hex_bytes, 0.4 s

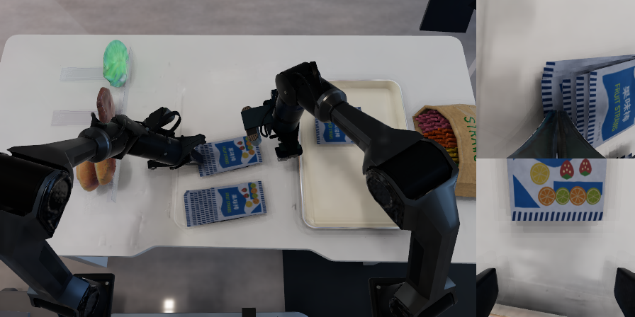R 77 811 365, -8 100 -4, -20 2 98, 85. L -103 838 328, 56 82 11, 80 -57 16, 0. Camera 857, -1 93 36, 100 1 0

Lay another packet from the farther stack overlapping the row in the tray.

8997F08BE8088017DB2347FD7FE802800800800FFF
